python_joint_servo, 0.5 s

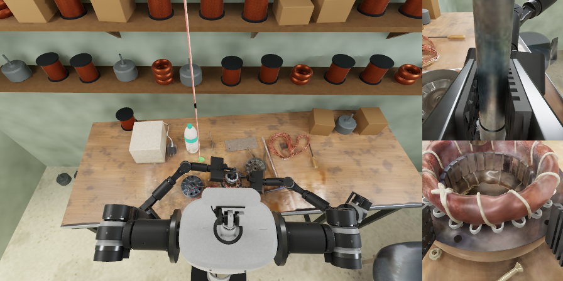R joints -69 52 34 -90 109 35 -82, 422 -124 63, 17 89 -43, 98 -18 0, 66. L joints -100 -91 135 -102 -65 53 54, 425 -65 207, -1 -98 -19, -100 1 1, 12. Camera -178 43 1380, 57 2 -82, 2 -100 -1
right.servo_j([-1.198, 0.909, 0.591, -1.568, 1.900, 0.619, -1.426])
right.gripper.move(0.066)
left.servo_j([-1.754, -1.591, 2.352, -1.779, -1.142, 0.927, 0.945])
left.gripper.move(0.012)

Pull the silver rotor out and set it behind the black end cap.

right.servo_j([-1.198, 0.909, 0.591, -1.568, 1.901, 0.618, -1.427])
left.servo_j([-1.762, -1.585, 2.352, -1.799, -1.135, 0.933, 0.926])
left.gripper.move(0.000)
